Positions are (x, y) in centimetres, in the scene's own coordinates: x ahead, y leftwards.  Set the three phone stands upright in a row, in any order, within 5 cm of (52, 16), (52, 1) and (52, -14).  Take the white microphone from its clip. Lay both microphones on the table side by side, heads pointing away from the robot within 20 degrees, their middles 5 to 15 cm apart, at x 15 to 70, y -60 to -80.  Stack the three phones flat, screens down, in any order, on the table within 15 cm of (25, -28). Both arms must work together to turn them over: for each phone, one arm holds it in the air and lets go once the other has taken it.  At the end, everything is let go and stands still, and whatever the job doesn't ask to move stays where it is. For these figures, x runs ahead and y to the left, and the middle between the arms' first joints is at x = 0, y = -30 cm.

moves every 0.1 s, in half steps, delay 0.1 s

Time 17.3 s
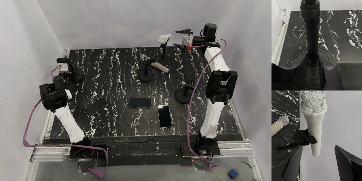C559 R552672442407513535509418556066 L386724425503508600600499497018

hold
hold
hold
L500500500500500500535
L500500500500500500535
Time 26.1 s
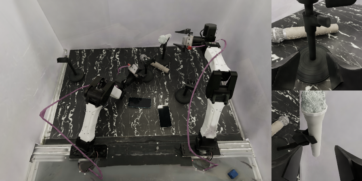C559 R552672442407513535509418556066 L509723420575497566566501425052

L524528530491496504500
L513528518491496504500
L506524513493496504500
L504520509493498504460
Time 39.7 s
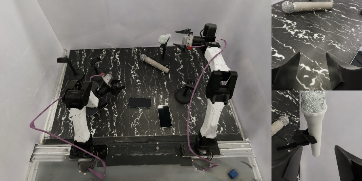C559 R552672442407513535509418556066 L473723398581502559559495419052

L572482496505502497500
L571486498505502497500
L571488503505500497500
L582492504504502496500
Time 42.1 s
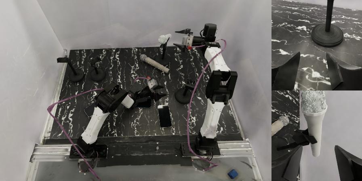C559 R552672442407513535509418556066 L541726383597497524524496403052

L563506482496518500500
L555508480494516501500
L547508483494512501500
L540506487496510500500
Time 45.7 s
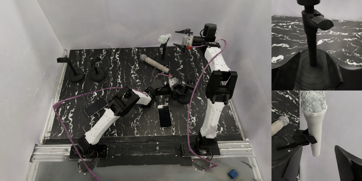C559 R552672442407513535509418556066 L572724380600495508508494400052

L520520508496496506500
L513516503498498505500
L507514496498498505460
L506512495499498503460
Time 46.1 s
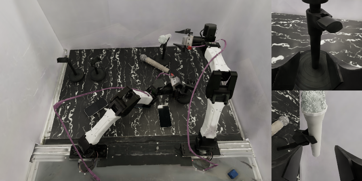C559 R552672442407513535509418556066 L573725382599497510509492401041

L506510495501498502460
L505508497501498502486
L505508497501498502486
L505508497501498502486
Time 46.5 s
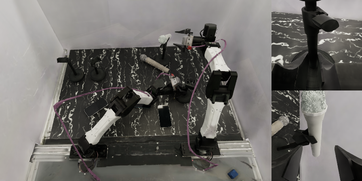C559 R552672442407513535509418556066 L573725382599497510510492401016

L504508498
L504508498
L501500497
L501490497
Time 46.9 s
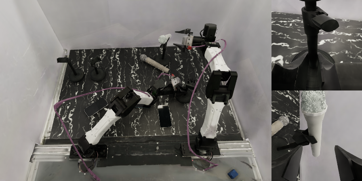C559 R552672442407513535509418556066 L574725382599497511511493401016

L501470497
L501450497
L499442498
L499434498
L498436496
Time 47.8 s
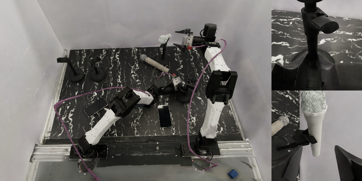C559 R552672442407513535509418556066 L574725382599500512512493401016

L498436496501504493490
L497436499501502493490
L497438499503502492490
L499440498505502488490
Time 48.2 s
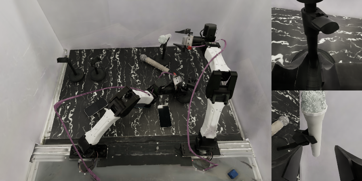C559 R552672442407513535509418556066 L574725381599504512512490401016

L501442502509502487490
L502444504511502486490
L503446505513502485490
L503448505513500485490
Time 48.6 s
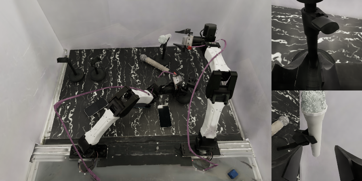C559 R552672442407513535509418556066 L573724380599505511511488401016

L504456504511500486490
L504468504510500488490
L502482504505500493490
L502494504
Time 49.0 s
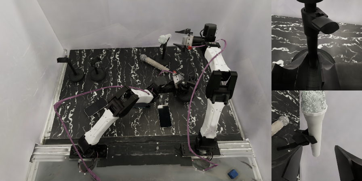C559 R552672442407513535509418556066 L574718381599498510510492401016

hold
L502504504
L502504504
L502504504
L501504502
L502504504
L501504502
L501504502
L501504502
L501504502
L501504502
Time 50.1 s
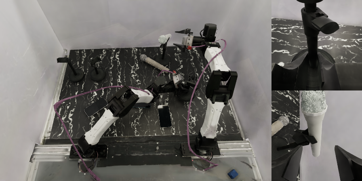C559 R552672442407513535509418556066 L574717381599497510509493401016

L501506502
L499508503
L500510500
L500510500
L500510500
L487510506499494503490
L478510509499488503490
L450510520499476503490
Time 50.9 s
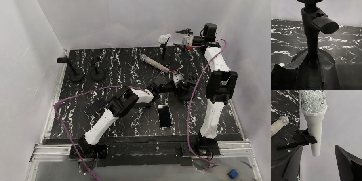C559 R552672442407513535509418556066 L574717381599497510510493401016

L423508529499464503490
L428490531502466499490
L425462542509462491490
L421446548513456489490
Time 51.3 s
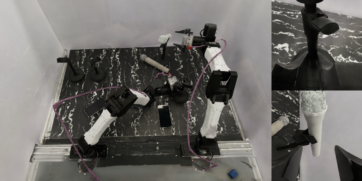C559 R552672442407513535509418556066 L565724384597504524524489404016

L424454540513460489490
L418460541512458492490
L414462543512456492490
L419466536512460492490
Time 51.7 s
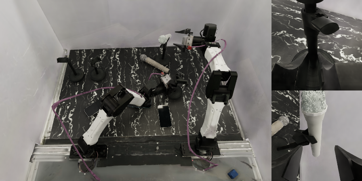C559 R552672442407513535509418556066 L554722389591504542542490410016

L414464538512458492490
L411462542513456491490
L419462534513460494490
L411462537513458494490
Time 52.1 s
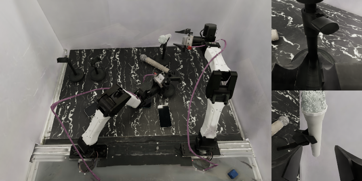C559 R552672442407513535509418556066 L543723394581504558559490420016

L406462540513454494490
L416464533513460494490
L409468536513456494490
L404470536513456496490
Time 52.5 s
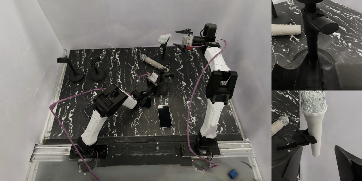C559 R552672442407513535509418556066 L532721399569503573573491432016

L412472530512460496490
L406472531512458496490
L401470534512454496490
L410470527512460496490
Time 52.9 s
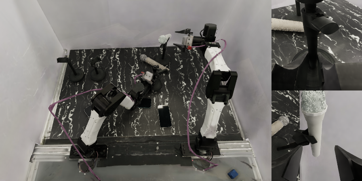C559 R552672442407513535509418556066 L521721405554503584584493447016

L405472529510458497490
L399474530510456497490
L409476523508460498490
L402480524508456498490
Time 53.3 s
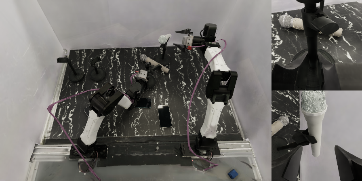C559 R552672442407513535509418556066 L509720410537502593593493464016

L398482524508454498490
L409484519506460499490
L402486522506458499490
L397490522505456502490
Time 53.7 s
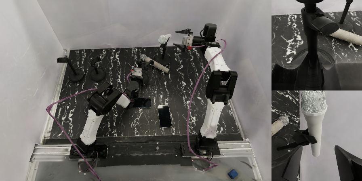C559 R552672442407513535509418556066 L498719415518500598598493482016

L408490517505460502490
L404490519505458502490
L402492522503456501490
L413492519503462501490
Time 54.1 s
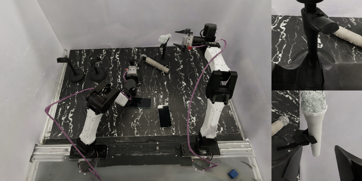C559 R552672442407513535509418556066 L485718419499499600600494501016

L410494525503458501490
L408498526501456502490
L419502522500462504490
L419516520496462506490
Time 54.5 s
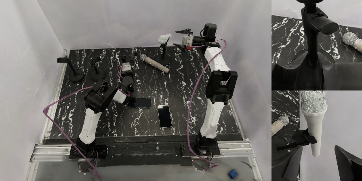C559 R552672442407513535509418556066 L473713424479496598597490521016

L423532516493464508490
L431542514491466509490
L450550507488476508490
L459566503485482510490
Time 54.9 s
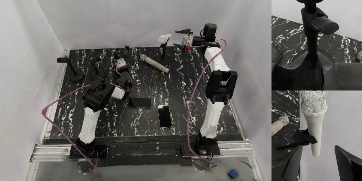C559 R552672442407513535509418556066 L463711428463494593592488536016

L468572498485486510490
L474572502486490512490
L479572499487492511490
L485568496487496511490
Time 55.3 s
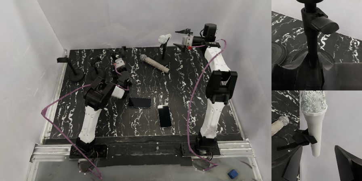C559 R552672442407513535509418556066 L460715428458495590590490542016

L491562496490498507490
L494558496490498507490
L494552496492498506490
L494554496492500506490
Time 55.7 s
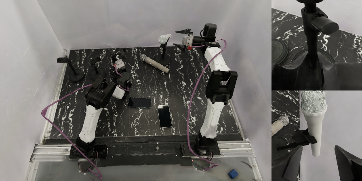C559 R552672442407513535509418556066 L459717428457496590590490543016

L493554495492500506490
L493552495490500507490
L493550495490500507490
L495548494490500507490
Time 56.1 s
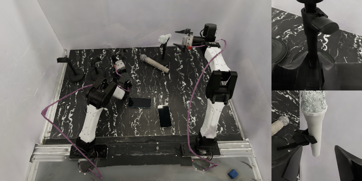C559 R552672442407513535509418556066 L459718428457495590590490543016

L495548494490500507490
L493548495490500507490
L493548495490500507490
L495544494490500507490
L495530494492500506490
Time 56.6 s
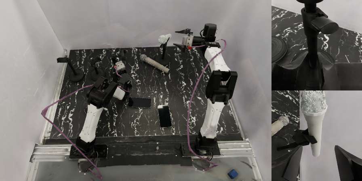C559 R552672442407513535509418556066 L459723428457497590590492543016

L496512496496500504490
L496502497
L496502497
L498502496
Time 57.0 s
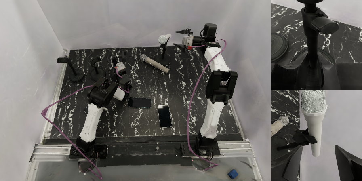C559 R552672442407513535509418556066 L459724428457497590590494543016

hold
L500502496
hold
hold
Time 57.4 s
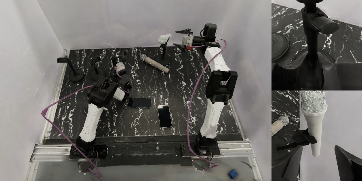C559 R552672442407513535509418556066 L458725427456498590590495543016

L502496499
hold
R499500498 L503496501500500500538
L503496501500500500538
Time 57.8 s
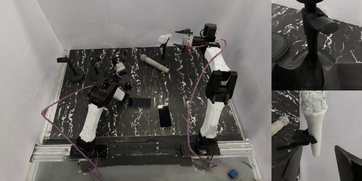C559 R552672442407513535509418556066 L458724427456497590590494543019

R496498497 L507500487500500500533
L512510474493500504500
L526514449492500506500
L540518427490502507500
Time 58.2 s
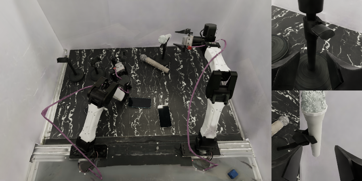C559 R552672442407513535509418556066 L459722426457494590590490543052

L542520428490502507500
L556514450495506507514
L563506478499510507514
L554506491499510507510
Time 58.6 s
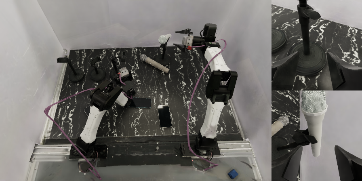C559 R552673442407513535509418556066 L468720418462492592592489537066

R499496498 L565508510500516509500
R499494498 L573514526499520512500
R499494498 L586520538501526515500
R499494498 L576538532495524518500
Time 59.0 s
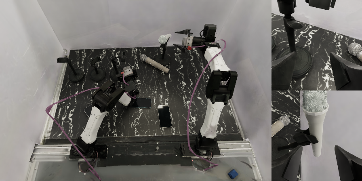C559 R552673442407513535510418557066 L477712421467484593594482530066

R499494498 L581548529493528521500
R499492498 L586544529495530521500
R499492498 L598534536499534521500
R499492498 L585542527495528521500
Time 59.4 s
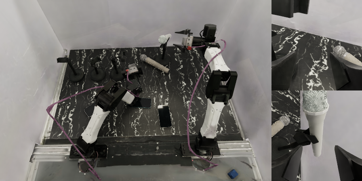C559 R552673442407514535510418557066 L487709426478478595597482518066

R499494498 L588544523495530522500
R499494498 L593544521495532522500
L605538526498536523500
L586548520493528521500
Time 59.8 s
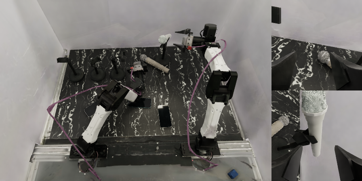C559 R552672442407513535510418556066 L498704429490470595598483505066

L589550518492530524500
L595552520493532526500
L606550525497536526500
L612550527497540526500
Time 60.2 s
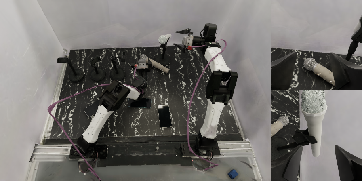C559 R552672442407513535510418556066 L507698432502462593598484491066

L608558524498540528500
L598562523495538527500
L578572517492530524500
L566576516490528525500
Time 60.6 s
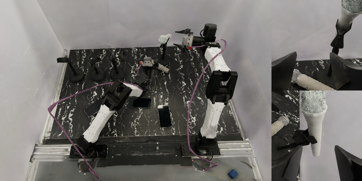C559 R552672442407513535510418556066 L519693435518454587596490475066

L560578517489526523500
L556576519490526521500
L552578519489524519500
L544580521487520518500
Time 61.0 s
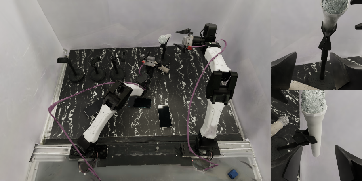C559 R552672442407513535510418556066 L525692435528451582593494464066

L535582521487516518500
L533582522486514516500
L533582522486514516500
L535584521486514516500
